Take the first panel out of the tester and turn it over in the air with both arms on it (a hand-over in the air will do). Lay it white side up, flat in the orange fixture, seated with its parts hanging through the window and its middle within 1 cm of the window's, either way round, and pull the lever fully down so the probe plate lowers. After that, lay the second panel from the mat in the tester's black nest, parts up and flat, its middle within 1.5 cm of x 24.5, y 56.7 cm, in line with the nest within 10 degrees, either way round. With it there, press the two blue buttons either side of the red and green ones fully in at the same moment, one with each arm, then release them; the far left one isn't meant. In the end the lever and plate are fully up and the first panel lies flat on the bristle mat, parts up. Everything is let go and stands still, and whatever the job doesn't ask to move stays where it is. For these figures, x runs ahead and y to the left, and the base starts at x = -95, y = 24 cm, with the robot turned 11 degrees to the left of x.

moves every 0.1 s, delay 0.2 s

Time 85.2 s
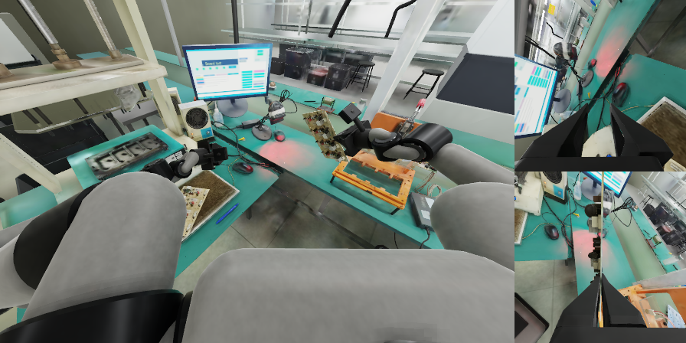C546 R565583371468551579576464554002e617560256 L465604377559542569513579440035e410564262

R521509485502510482499 L483515487493484493500
R520511485502509483499 L483514487493484493500
R521507488502507482499 L483514487493483493500
R512496493503505489499 L490508491495490496500
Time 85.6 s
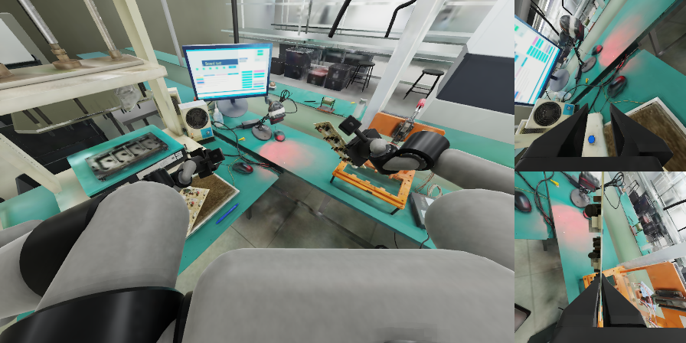C546 R576589364496555583571443541002e619552254 L457609373545542579539571441035e407562257

R511495493504506490499 L494505490495491495500
R515502488503508487499 L491506488494487492500
R518511484502510485499 L487512483493483490500
R517512486502510485499 L488515481493483490500
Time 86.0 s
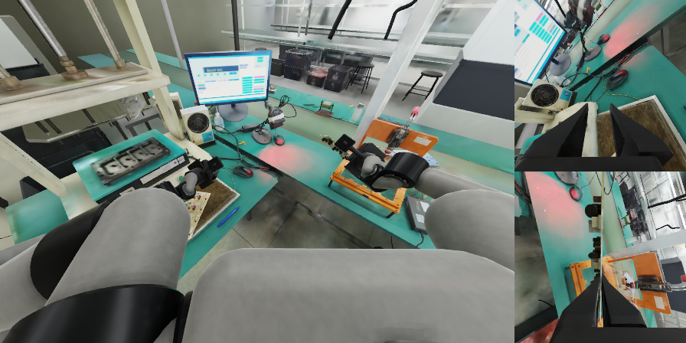C546 R585599363513551585561428533002e620559255 L454620371534543584554564446035e412568254

R518514490503510484499 L487516480494484491500
R520516491504510484499e483530491 L489514480494484491500e504513480
R522519492503510484499 L487514480494484491500e507518477
R520523492502509485499 L490518478494484490500
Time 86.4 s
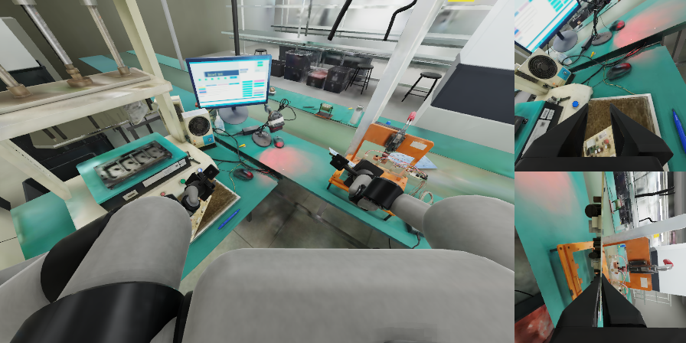C546 R593609359536542583546414523002e614575252 L449630366519545587574551457035e413573251

R520526493502509484499 L492521476493484490500
R520524495504510483499 L490517479494484490500e516524475
R517525497503509486499 L490512481496484490500e522529471
R514525497502507489499 L493517476496484488500
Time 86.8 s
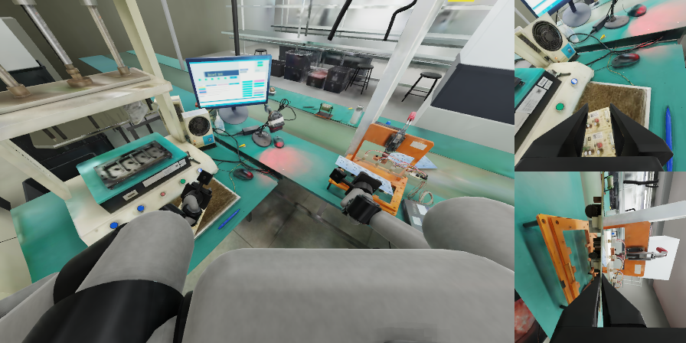C546 R602619356555528579527405515002e607586249 L443636359505550587588539473035e416580243

R509518498502505492499 L495521473495484488500
R504511499502503495499 L491517476496483490500e530526473
R501502500502501497499 L491514478497483490500e537529472
R502496501 L493516476497483488500
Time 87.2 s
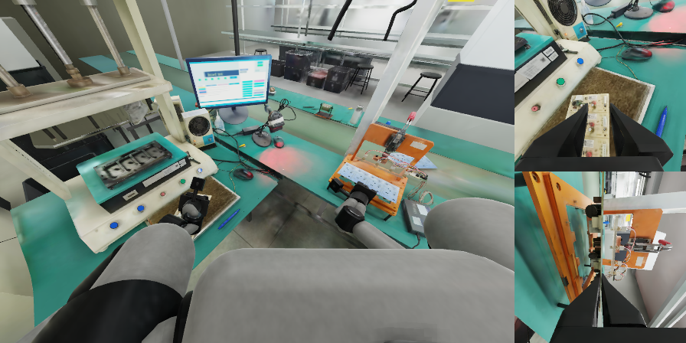C546 R607629355566519573514402512002e597595249 L439641351492553584597525493035e424589234

R502494501e490508492 L497511484497491493500
R501495501e487510490 L497507487498492494500
L496506488499491494500e534517487
R497501498 L496509485498490493500e539518486
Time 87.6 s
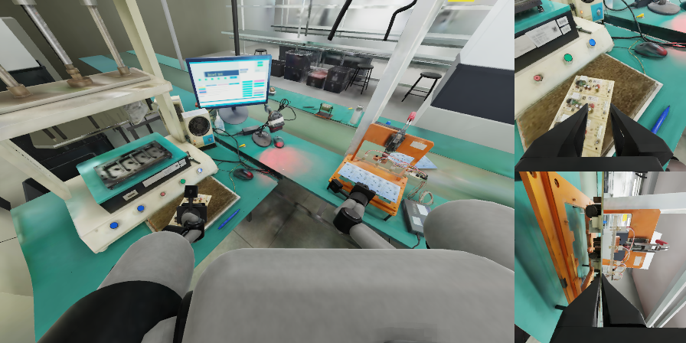C546 R608628355567515573511401510002e594598248 L435646344483557580598514511035e436598225

L501509488498494494500
R499497501e488508492 L500504493499496496500
R499496501e485510491 L498502494500496497500
R499498499 L498504493499495497500e528509496
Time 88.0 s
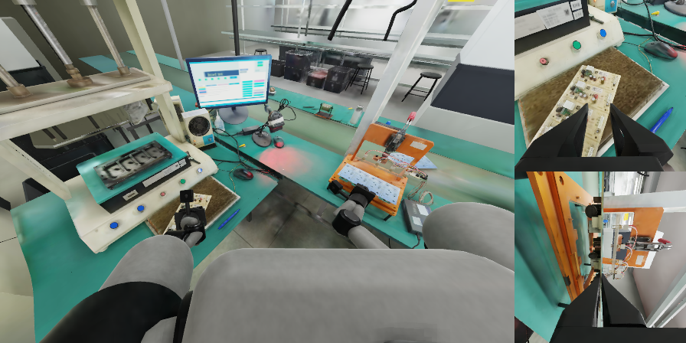C546 R608630355567516573511401511002e592600246 L434649340478560577597507522035e447604222

R498501498 L499505492498495496500e534511496
R500498500 L501504494499497496500
R500497501e489506494 L500502494500497497500
R500496501e487507494 L499503494499497497500e523505498
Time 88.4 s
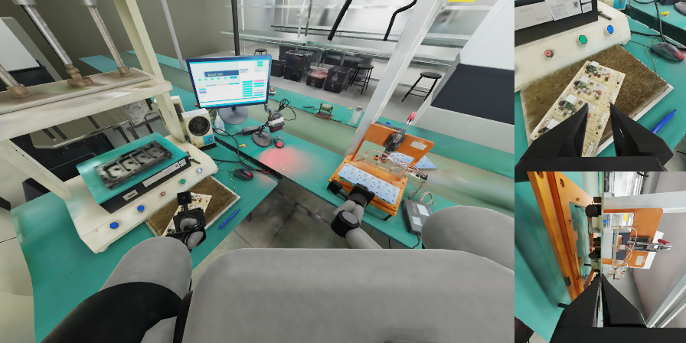C546 R608630355567516573512401511002e588602243 L432650338475562575596504529035e455607221

R500498499 L500502496499498498500e521504499
L502500498
R500497500 L503500499
R500496500 L503500499
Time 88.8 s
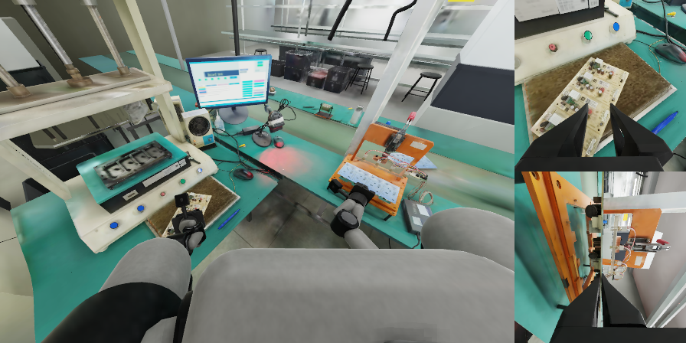C546 R608630355567516573512401511002e585604242 L431651336473562573594502533035e461608221

R500496501 L503500499
R501497500 L503500499
R501497500 L503501499
R501497500 L503501499
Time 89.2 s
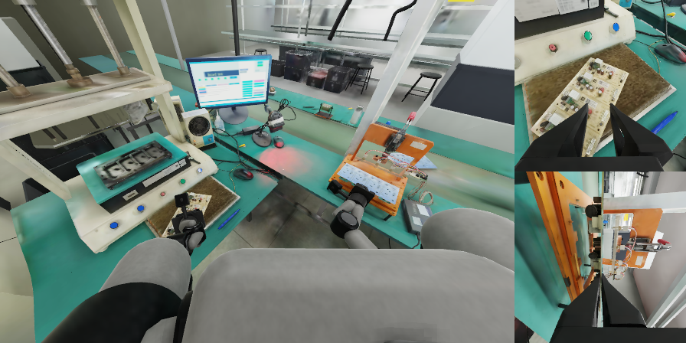C546 R608630355566516573512401511002e585604242 L431651336473562573594502533035e461608220

R500497500 L503500499
R500497500 L503500500
R500497500 L503500500
R501497500 L503500499
R500497500 L503501499
R500498500 L503500500
R500498500 L503500500
R501498500 L503501499
R504500503 L503501499
R506501507501500499499 L503500499
R510505511502500498499 L503500500
R511504513504500497499e484506508 L503501499
R511503512504500497499e482507507 L503501499
R505500508503500498499 L503500499
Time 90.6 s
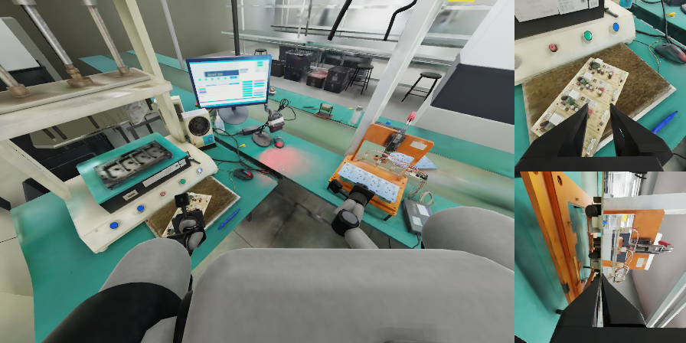C546 R610632358566514574510401510002e583605244 L431651336473562573594502533035e461608220

R502502506 L503500500
R503500505503500498499 L503500500
R504501505503500497499e483505504 L503500499
R504503504503500498499e481506503 L503501499
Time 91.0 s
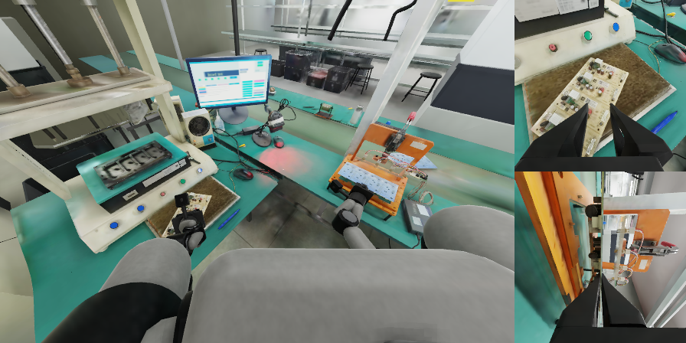C546 R612634360566512574509401508002e579607246 L431651336473562573594502533035e461608220

R502504501 L503501500
R500504501 L503500500
R502504500502500498499 L503500499
Re488502502 L503501499
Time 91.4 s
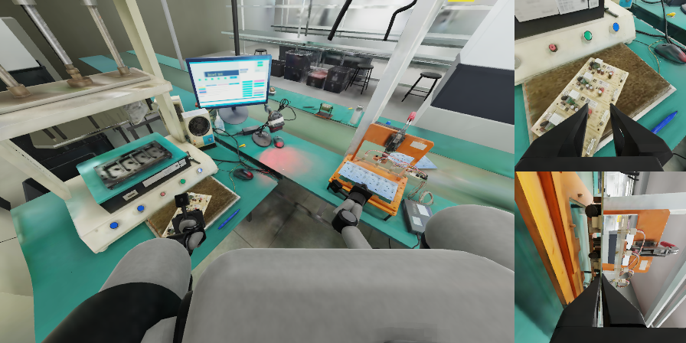C546 R613636362566508575507400505002e574609248 L431651336473562573594502533035e461608220

Re489502501 L503501499
R499497501 L503500500
L503501500
L503500499
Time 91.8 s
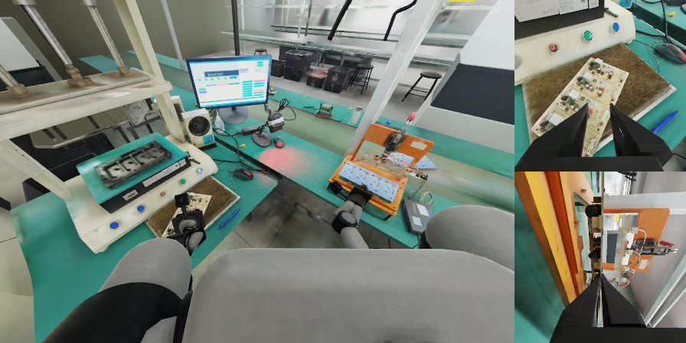C546 R614637362567505574504400503002e571609248 L431651336473562573594502533035e461608220

L503500499
L503500500
L503501499
L503501499
L503501499
L503501500
L503500500
L502500500
R500500500 L502500499
R501502500 L502500500
R501505500 L502500500
R502506500e486502504 L502500500
R502507500501501499499e483502505 L502500500
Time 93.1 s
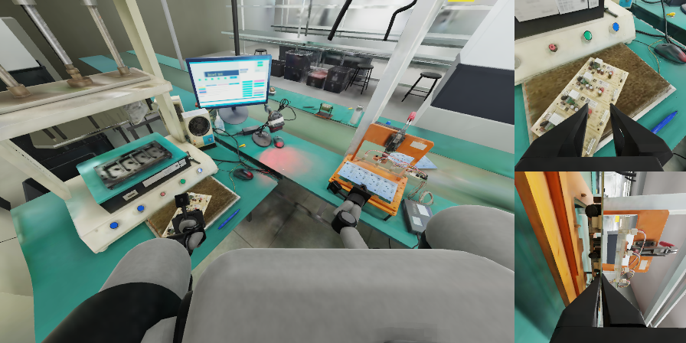C546 R613637362566505575505400503002e571610248 L431651336473562573594502533035e461608220

R501509499 L502500499
R500509499 L502500500
R500508499
R500508499e491500502
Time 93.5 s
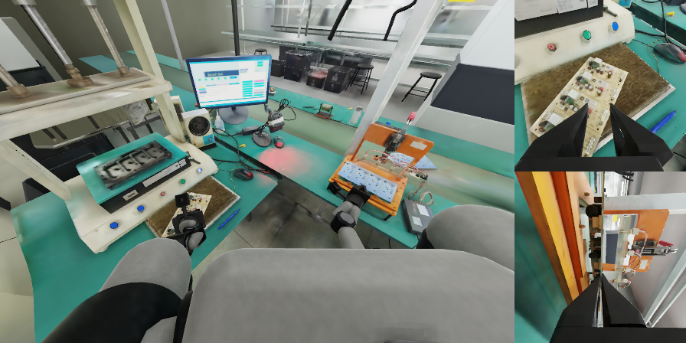C546 R614638363567503575503400501002e566610250 L432651336474563573594501533035e461608220

R501508499e492500501
R500507498
R500506498
R500505498
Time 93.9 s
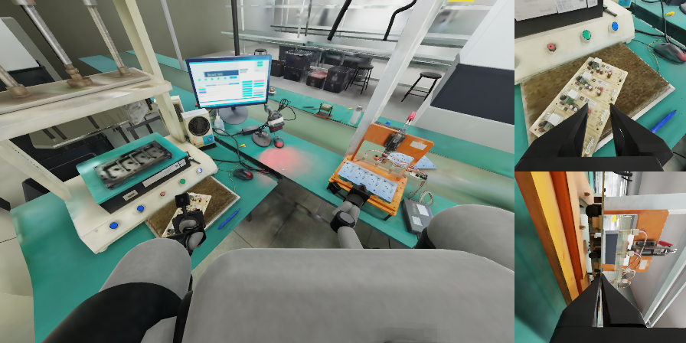C546 R614638363566502575503400500002e564611251 L432651336474563573594501533035e461608220

R501505498
R501505498
R500505498
R500505499
R501506498
R501505498
R500505498
R500505499
R500502498
R501498498
R502494497
R502490497498500500499
R501492497e493501495
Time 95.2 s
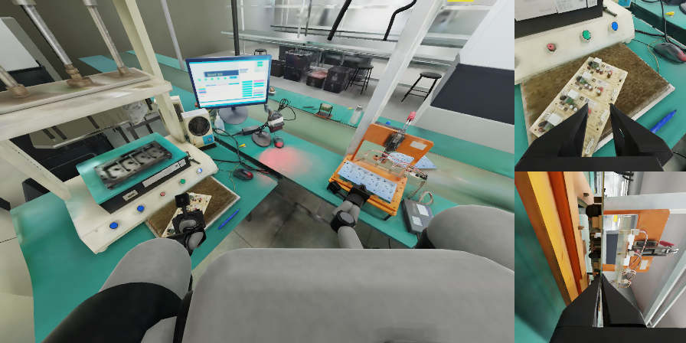C546 R614638363566504575504400501002e564611250 L432651336474563573594501533035e461608220

R502496497e491501497
R503502497
R501504498
R502506499
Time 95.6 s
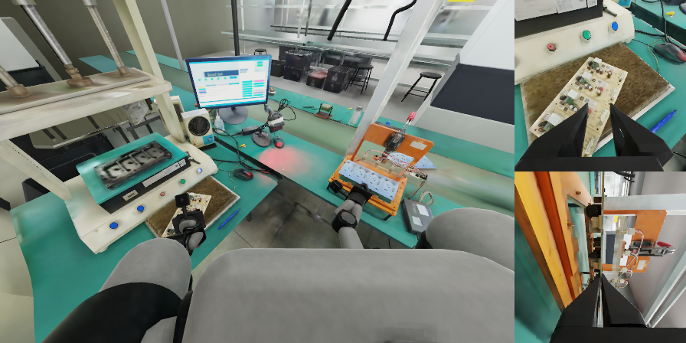C546 R614635363566504575504400502002e562611249 L432651336474563573594501533035e461608220

R502507498
R502506499
R502504500e492499507
R503501501e491499507
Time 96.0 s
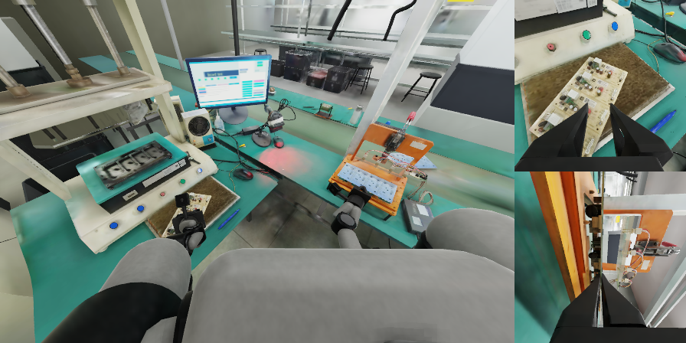C546 R614639362566506575504400504002e562611249 L432651336474563573594501533035e461608220

R502500500502501499499
R501501501
R502500500
R502499500
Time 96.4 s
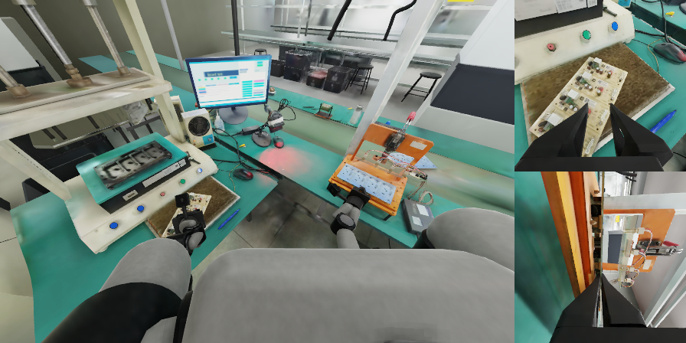C546 R614640362566505575505400503002e559612250 L432651336474563573594501533035e461608220

R502499500
R502498500
R502498500
R502498500
R503499499
R502499500
R502498500
R501498500
R501498500
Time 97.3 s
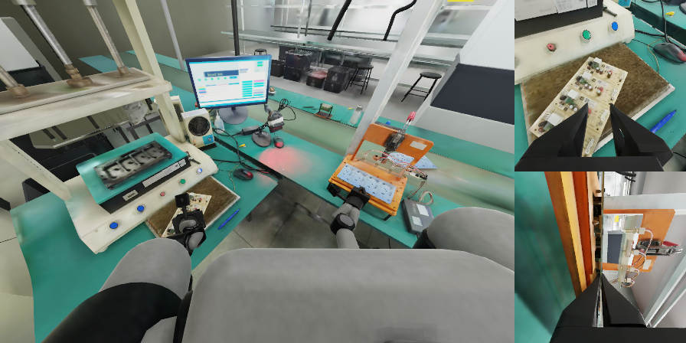C546 R614641362566504575504400503002e559612251 L432651336474563573594501533035e461608220

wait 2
R502499499498500502514
R502498500496499503506
R500500499492499507506
R499503497490498508500
R496501494492498506500
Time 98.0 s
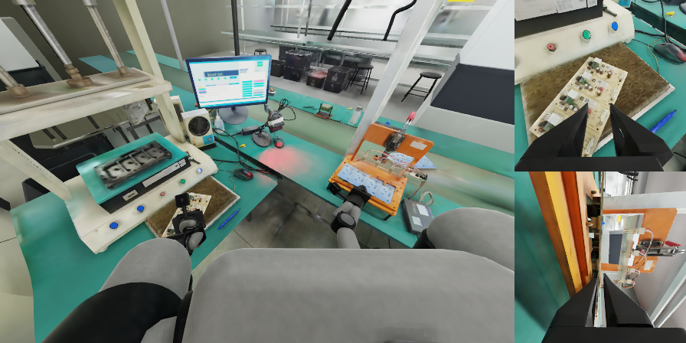C546 R614640363566509575508400505008e559612250 L432651336474563573594501533035e461608220

R494502491494499503500
R492503490495500503500
R492505490494500503500
R493499490494499504509
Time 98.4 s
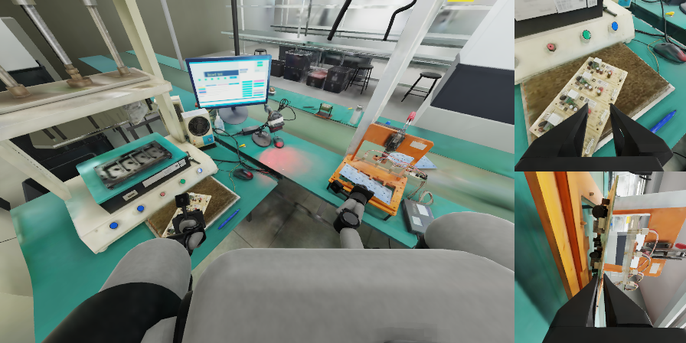C546 R613639362564519575515402513008e560612245 L432651336474563573594501533035e461608220

R492494489493499505509
R494482490492500507514
R494475492491500510510
R497475495493500509510
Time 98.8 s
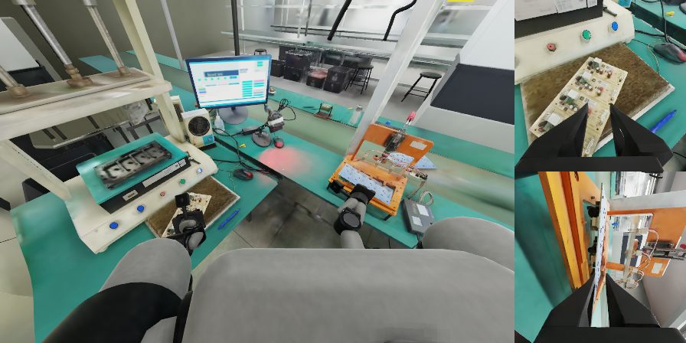C546 R611637359562527574520404518016e560612241 L432651336474563573594501533035e461608220

R498480496494500507506
R498494497496500504500
R498499498
R498503499
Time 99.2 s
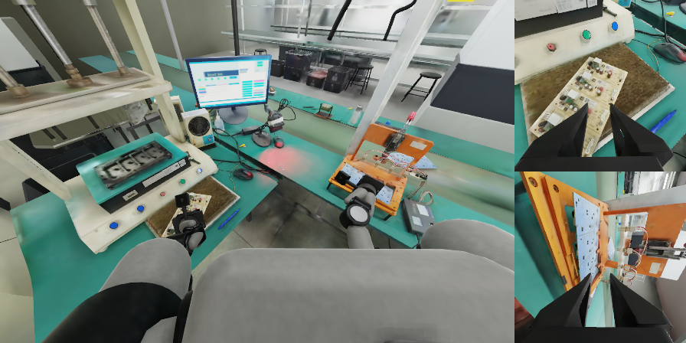C546 R610627357559540570531409527029e561612239 L432651336474563573594501533035e461608220

R498503498
R498503498
R498503499
R498503499
R498503499
R498503498
R498503498
R499502499
R500502498
R499502498
R499502499
R496504503498500501496
R493506508498501503500
R488509517498502506489
R486507523498503507492
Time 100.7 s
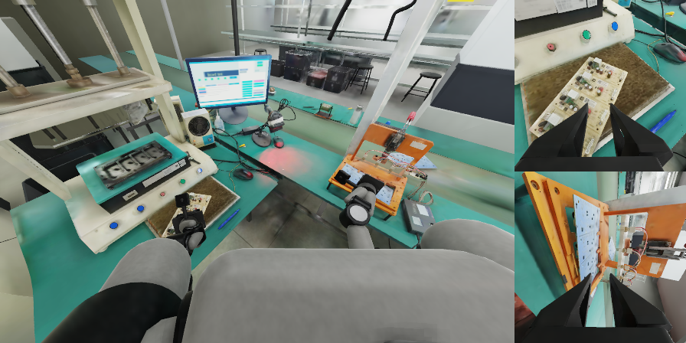C546 R609627358558542570532410528027e561612240 L432651336474563573594501533035e461608220

R483507527498502508488
R484507526498502508493
R485508524498503507487
R484509524498503507491
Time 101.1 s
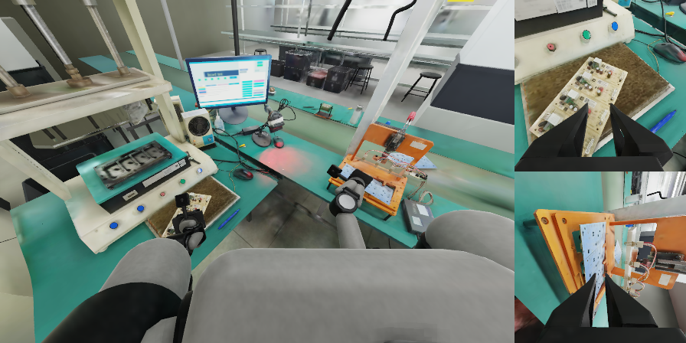C546 R604631366556549567540413529012e559612249 L432651336474563573594501533035e461608220

R488511517499501505500
R493512511499500503500
R496512504
R496513501
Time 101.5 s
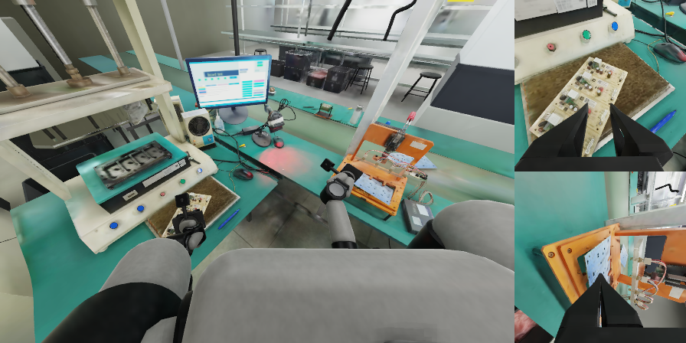C546 R600634374555553564546416529000e556610258 L432651336474563573594501533035e461608220

R498509501
R499510500
R500511499
R499513499
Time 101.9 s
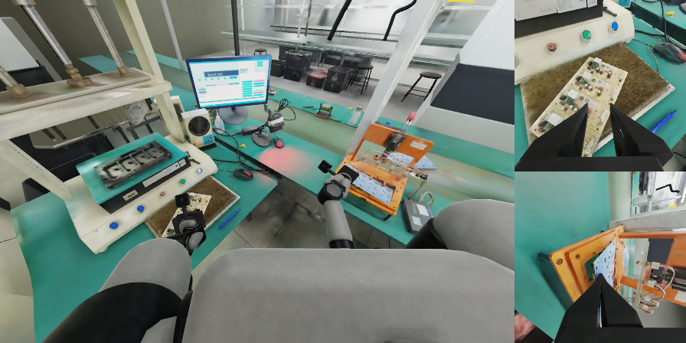C546 R599637375555553564546416529000e555610260 L432651336474563573594501533035e461608220

R498513499
R498515498498500503500
R498513497498500503500
R497512496498500503500
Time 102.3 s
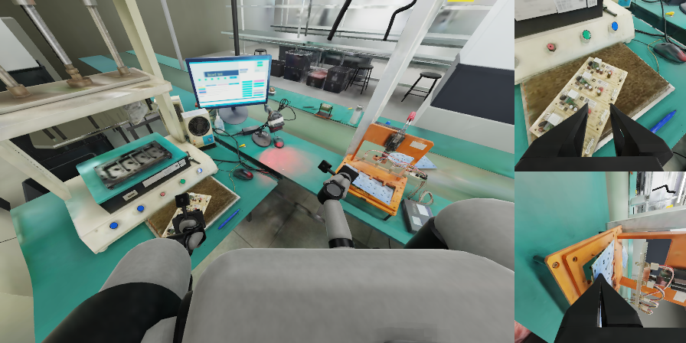C546 R600637376556551565545415527000e555610261 L432651336474563573594501533035e461608220

R497506493497500503500
R498501490497500503500
R504493481497499502500
R508485476499499499500
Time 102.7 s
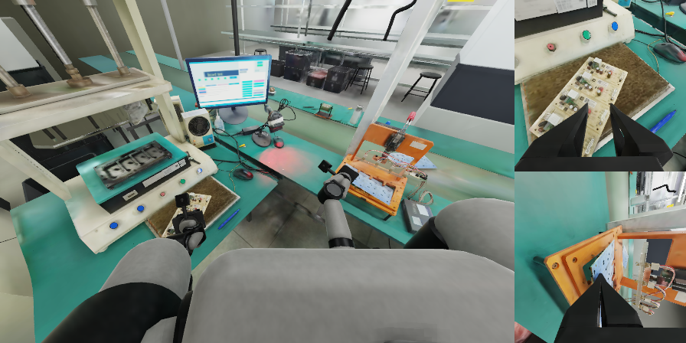C546 R600637376555552565547416527000e555610260 L432651336474563573594501533035e461608220

R514484472500498495519
R514492473500497494519e517502469
R512498475499497494516e517501471
R511498479499498495500
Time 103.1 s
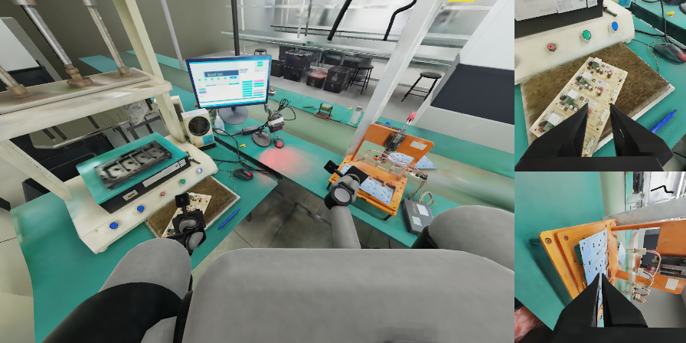C546 R602631369555551566546415527003e556611253 L432651336474563573594501533035e461608220

R508496486500498496500
R506497489500498497512
R506498490500499497512
R505498491500499497507
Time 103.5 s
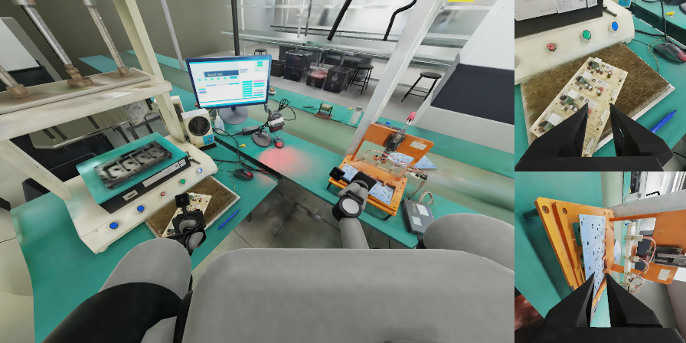C546 R606629361557547568538412528021e561612243 L432651336474563573594501533035e461608220

R504498492
R504498492500499498500
R504499492500498498500
R504499492500498498500
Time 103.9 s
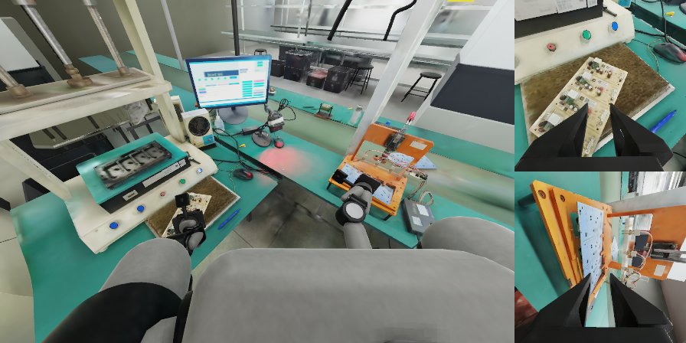C546 R608628358558544568535410528030e563612240 L432651336474563573594501533035e461608220

R503500494
R500500498
hold
hold
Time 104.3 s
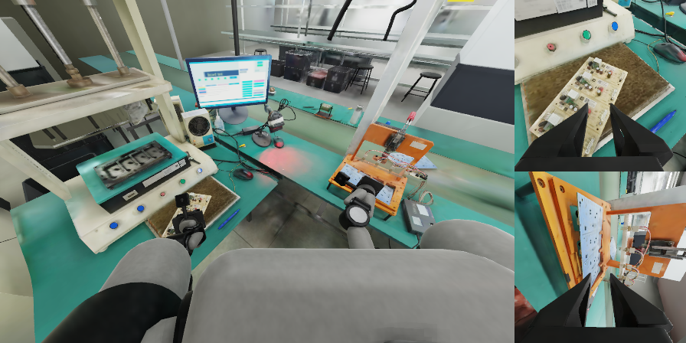C546 R609628356558542569532410528030e563612238 L432651336474563573594501533035e461608220

hold
R498501503500500501500
R495503508500501502500
R490505517499502505489
R486505524499502506489
R485503527499503507486
R486504526499503507493
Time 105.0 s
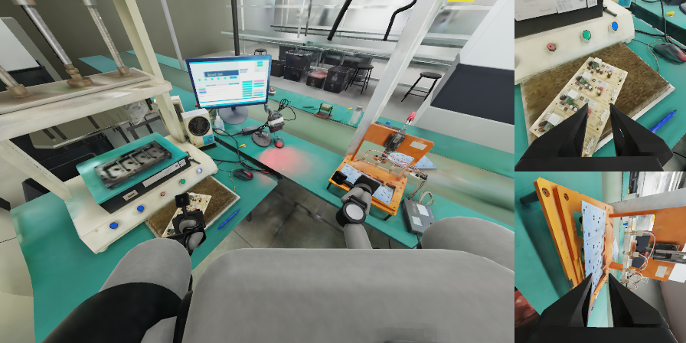C546 R607630360557545569535411529022e563612241 L432651336474563573594501533035e461608220

R484506527499502507492
R485505525499502507500
R489503516499502505500
R492505511499501504496
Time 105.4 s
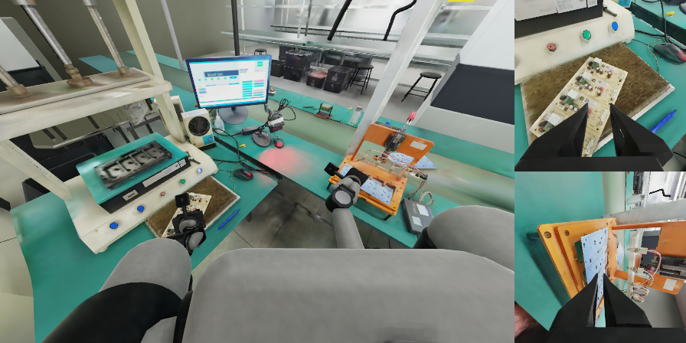C546 R603632370556550566543414528005e559611252 L432651336474563573594501533035e461608220

R493511509499501503500
R495509506
R497506504
R498506503
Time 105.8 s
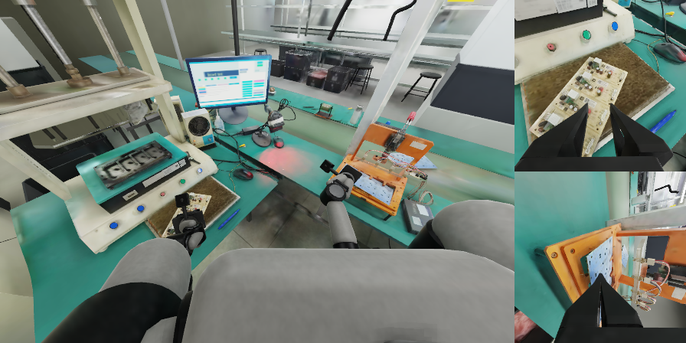C546 R600636374555553565547417529000e557610258 L432651336474563573594501533035e461608220

R498508503
R499508501
R499508501
R499510500
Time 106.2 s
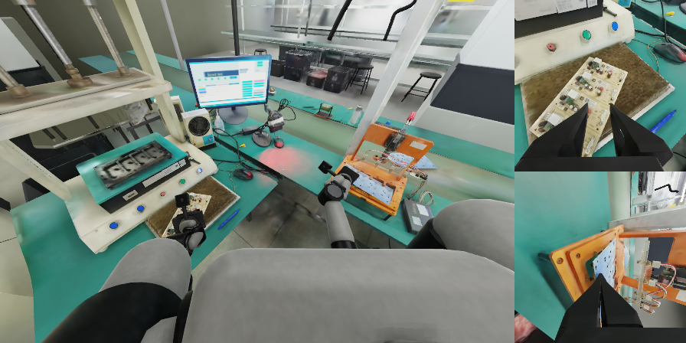C546 R599637375555553565547416528000e556610259 L432651336474563573594501533035e461608220

R498512500
R498512500
R497513499
R497513498498500503500
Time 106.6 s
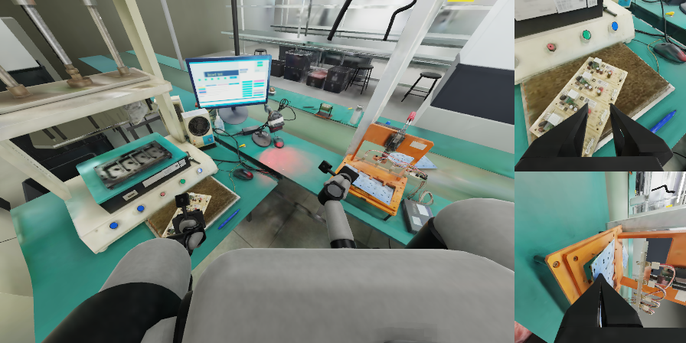C546 R600638376556550566546415526000e556610260 L432651336474563573594501533035e461608220

R497513498497500503500
R497513497497499503500
R496513497497499503500
R496512497497500503500
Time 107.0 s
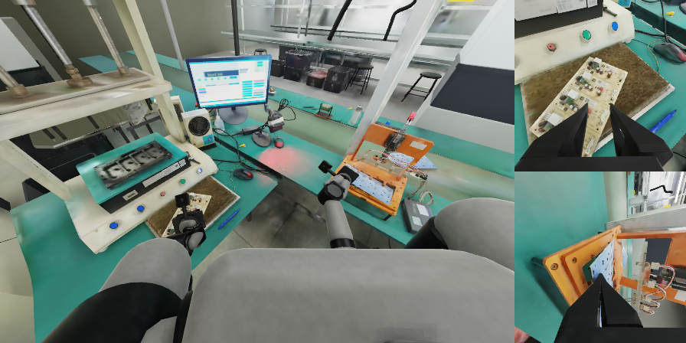C546 R600638377556550566546415525000e556610260 L432651336474563573594501533035e461608220

R496512496497500503500
R496513496497500503500
R496512497497500503500
R496513496497500503500
R496512496497500502500
R496512496497500503500
R496512497497500503500
R496512497497500503500
R496512496497500503500
R496508496497499502500
R496504495497500502500
R496496491498500501500
R496488490500500500500
R495488487503499496514
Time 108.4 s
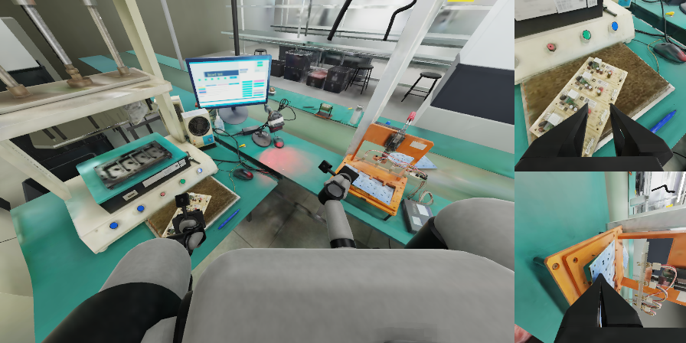C546 R600638376555551566547416526000e556610260 L432651336474563573594501533035e461608220

R496493485504499494508
R495499484503499494507
R497502487502499494500
R499498491504499493505
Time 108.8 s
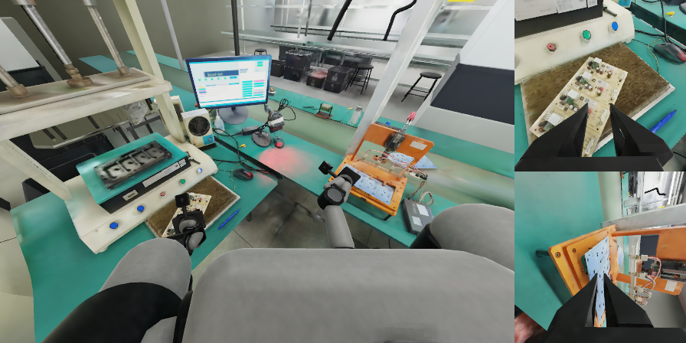C546 R598634371557546568543413523008e555611254 L432651336474563573594501533035e461608220

R498499493504499493506
R497502492503499494500
R497502495502498496500
R498503496502498496500
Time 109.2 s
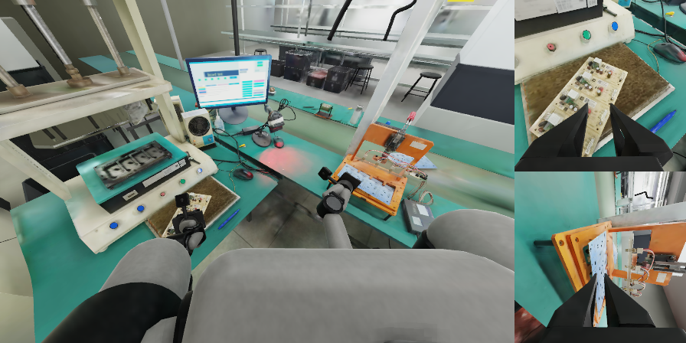C546 R598634368561538570536408519011e555612250 L432651336474563573594501533035e461608220

R500504496503499495500
R500504496502499497500
R500505497
R501502499
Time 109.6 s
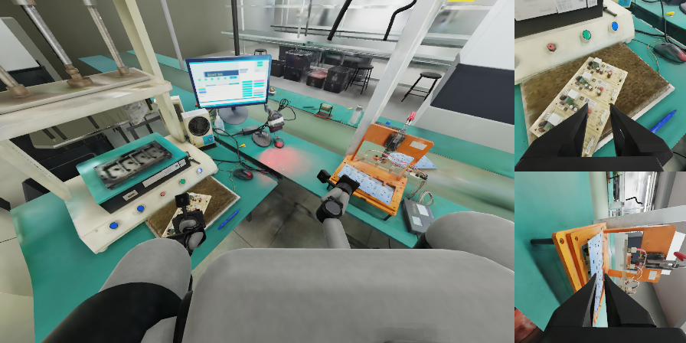C546 R598634366562529573528405514012e555612248 L432651336474563573594501533035e461608220

hold
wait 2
R501503501501500498500
R503505502501501496500
R504509504502501496500
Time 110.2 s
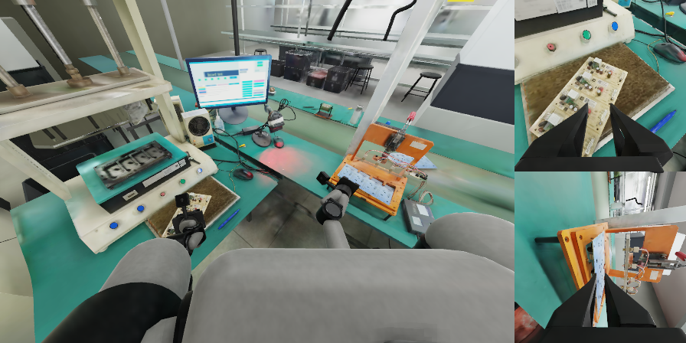C546 R598635366561529573527405514012e555612247 L432651336474563573594501533035e461608220

R504506507504500495500
R502502505503500497500
R501502505502501498500
R503502506503501498500
